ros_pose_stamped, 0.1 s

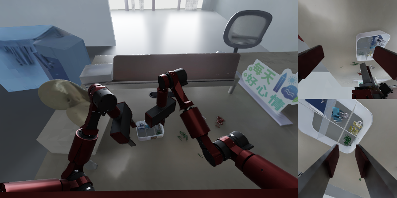R 526 -61 90, 0 0 -100, 65 -76 0, 30. L 448 72 127, 0 -34 -94, 100 1 0, 92. Base. Head 0 45. Camera 92 -5 717, 71 0 -71, -1 -100 -1
right_pose: {position: {x: 0.5255, y: -0.0614, z: 0.0903}, orientation: {x: -0.939, y: -0.343, z: -0.001, w: 0.001}}
right_gripper: {position: 0.0299}
left_pose: {position: {x: 0.4479, y: 0.0715, z: 0.1273}, orientation: {x: 0.695, y: 0.698, z: -0.123, w: 0.122}}
left_gripper: {position: 0.0920}
base: {forward: 0.0000, left: 0.0000, turn_left: 0.000}
head: {pan: 0.000, tilt: 0.779}

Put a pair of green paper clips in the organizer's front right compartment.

right_pose: {position: {x: 0.5249, y: -0.0845, z: 0.0813}, orientation: {x: -0.940, y: -0.342, z: -0.004, w: 0.005}}
right_gripper: {position: 0.0297}
left_pose: {position: {x: 0.4481, y: 0.0718, z: 0.1271}, orientation: {x: 0.694, y: 0.699, z: -0.122, w: 0.122}}
left_gripper: {position: 0.0910}
base: {forward: 0.0000, left: 0.0000, turn_left: 0.002}
head: {pan: 0.000, tilt: 0.777}
